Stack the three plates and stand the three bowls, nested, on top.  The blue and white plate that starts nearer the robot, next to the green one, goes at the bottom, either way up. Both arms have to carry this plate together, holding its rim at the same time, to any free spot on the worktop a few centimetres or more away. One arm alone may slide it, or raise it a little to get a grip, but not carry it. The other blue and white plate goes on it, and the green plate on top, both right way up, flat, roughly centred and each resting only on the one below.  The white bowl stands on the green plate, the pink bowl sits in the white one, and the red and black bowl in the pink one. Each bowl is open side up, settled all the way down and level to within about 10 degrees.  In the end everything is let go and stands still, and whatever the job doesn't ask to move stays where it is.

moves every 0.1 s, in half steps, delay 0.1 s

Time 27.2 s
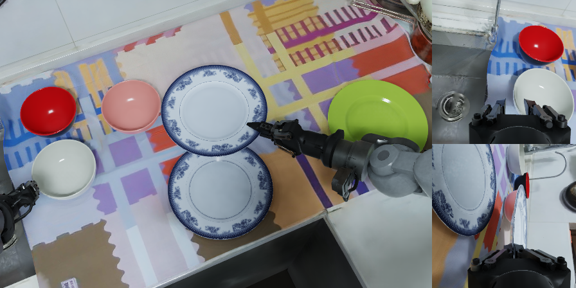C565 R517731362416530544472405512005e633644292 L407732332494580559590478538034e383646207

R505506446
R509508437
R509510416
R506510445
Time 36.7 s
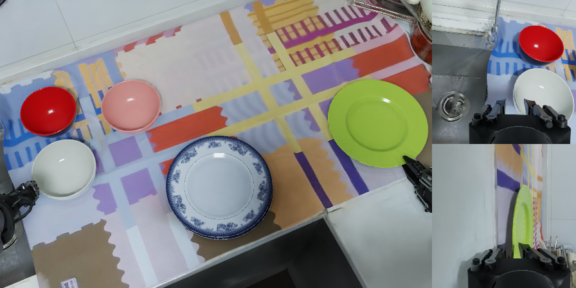C565 R603749356464537586484407533025e644633277 L407732332494580559590478538034e383646207

R483502532
R489502517499500502475
R495502507499500502475
R497494503500500500485
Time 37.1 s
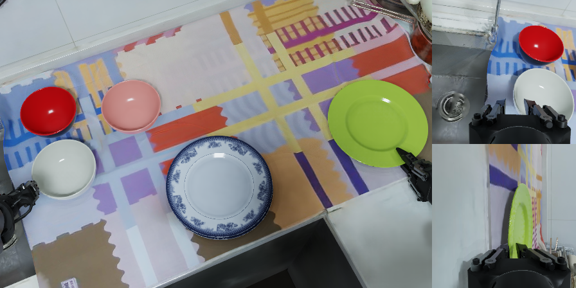C565 R601749360464536586485407533006e644634278 L407732332494580559590478538034e383646207

R500492500500500500495
R501480498500500500495
R501474496500500500495
R502462494504500501496
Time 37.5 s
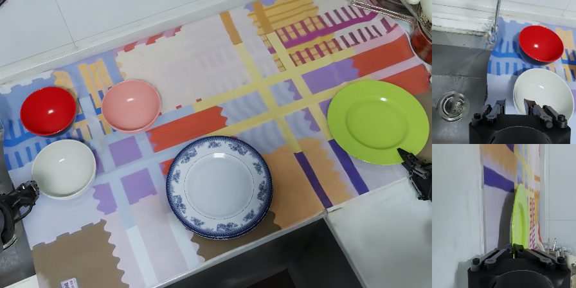C565 R601747359464537585485407534005e645631276 L407732332494580559590478538034e383646207

R503450499507500503496
R503446499509502504496
R502444501511502504496
R499464502507500503496
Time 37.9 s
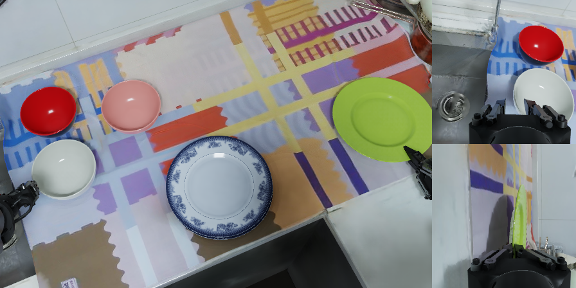C565 R602738358463533587487405530005e646627272 L407732332494580559590478538034e383646207

R500484504
R498492506
R496492505
R496492505
R498494506
R496494505
R496494505
R496494505
R496494505
R496494505
R499494504
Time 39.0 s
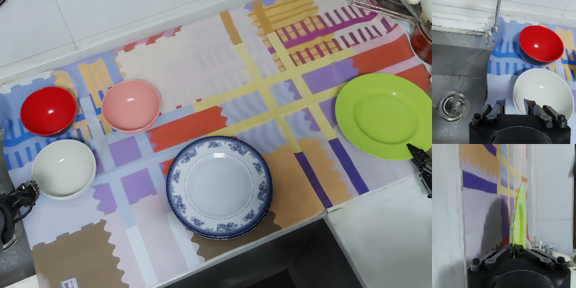C565 R602736358463531587487405529005e647626271 L407732332494580559590478538034e383646207

R499496502
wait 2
R481498495500496500496
R461498489500490500496
R441500482500486500496
